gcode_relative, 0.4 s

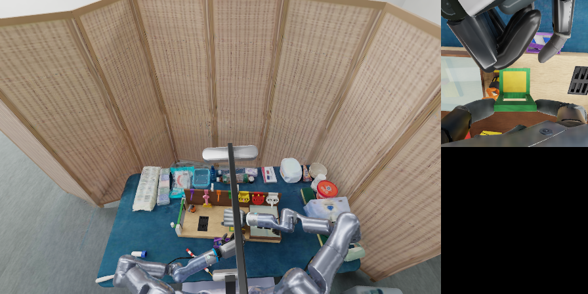R 343 -41 224, 13 -8 -99, 9 99 -7, 45, tips -13 94 125, -23 137 135, -28 81 85, -45 82 78, -63 85 73. L 296 -39 178, 79 -12 -60, -9 -99 8, 65, tips -2 82 134, 13 140 149, 16 84 79, 34 90 74, 51 88 66. Camera -105 22 1252, 69 -2 -73, -5 -100 -2

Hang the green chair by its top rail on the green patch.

T1 G91 G1 X0.0 Y0.0 Z0.0 A0.0 B0.0 C0.0 S0.0
T2 G91 G1 X18.6 Y-2.7 Z-0.5 A-0.1 B-0.2 C0.0 S64.3
